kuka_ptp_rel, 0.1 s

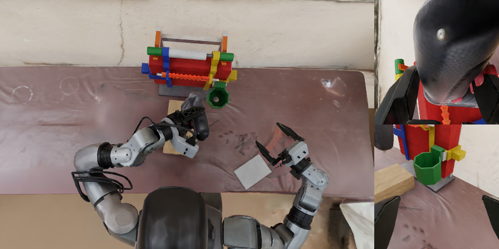R joints 6 -48 -42 -12 42 20 66, 253 -259 208, 74 63 -23, 66 -75 4, 81. L joints -78 54 -42 -39 -1 37 -46, 289 -37 272, 48 -76 -43, -41 24 -88, 49. Camera 158 2 860, 17 -1 -98, 4 -100 2

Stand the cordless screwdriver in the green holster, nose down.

R: PTP_REL {A1 0.00, A2 -0.01, A3 0.02, A4 0.11, A5 -0.03, A6 -0.08, A7 0.05}
R: GRIP(81.8)
L: PTP_REL {A1 -0.64, A2 -1.78, A3 -0.78, A4 1.21, A5 0.68, A6 0.09, A7 1.04}
L: GRIP(6.0)
